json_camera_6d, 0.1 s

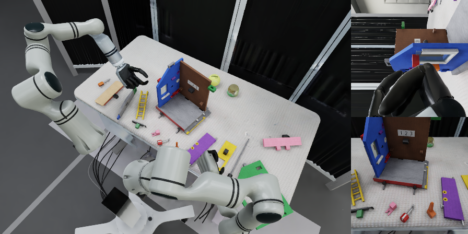R 173 191 969, 45 16 88, -64 -63 44, 71, tips -21 83 125, -32 143 136, -29 87 77, -41 86 60, -60 81 54. L -130 -175 1049, 100 -1 2, -1 56 83, 24, tips 16 95 111, 41 115 137, 36 84 80, 48 85 63, 64 81 53. Camera 976, 0 -55 -83
{"right": {"position": [0.173, 0.191, 0.969], "rotation": [-0.621, 0.763, 0.177, -0.643, -0.626, 0.441], "gripper": 0.071, "thumb": [-0.021, 0.083, 0.125], "index": [-0.032, 0.143, 0.136], "middle": [-0.029, 0.087, 0.077], "ring": [-0.041, 0.086, 0.060], "little": [-0.060, 0.081, 0.054]}, "left": {"position": [-0.130, -0.175, 1.049], "rotation": [0.014, 0.832, -0.555, -0.010, 0.555, 0.832], "gripper": 0.024, "thumb": [0.016, 0.095, 0.111], "index": [0.041, 0.115, 0.137], "middle": [0.036, 0.084, 0.080], "ring": [0.048, 0.085, 0.063], "little": [0.064, 0.081, 0.053]}}

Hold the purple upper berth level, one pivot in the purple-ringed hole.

{"right": {"position": [0.154, 0.179, 0.977], "rotation": [-0.594, 0.782, 0.188, -0.667, -0.609, 0.429], "gripper": 0.079, "thumb": [-0.021, 0.083, 0.124], "index": [-0.032, 0.142, 0.136], "middle": [-0.029, 0.087, 0.077], "ring": [-0.041, 0.086, 0.060], "little": [-0.060, 0.081, 0.054]}, "left": {"position": [-0.130, -0.175, 1.050], "rotation": [0.014, 0.832, -0.555, -0.009, 0.555, 0.832], "gripper": 0.030, "thumb": [0.016, 0.095, 0.111], "index": [0.041, 0.115, 0.137], "middle": [0.036, 0.084, 0.080], "ring": [0.048, 0.085, 0.063], "little": [0.064, 0.081, 0.053]}}
